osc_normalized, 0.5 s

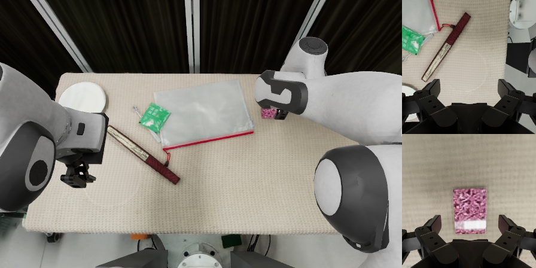R 615 -271 47, 0 -1 -100, -100 3 0, 85. L 333 251 298, 0 -3 -100, -100 -1 0, 85. Camera 184 -1 864, 36 0 -93, 2 -100 0

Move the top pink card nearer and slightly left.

[-0.002, 0.002, 0.002, 0.000, 0.000, 0.000, -1.00, 0.000, 0.000, 0.000, 0.000, 0.000, 0.000, -1.00]
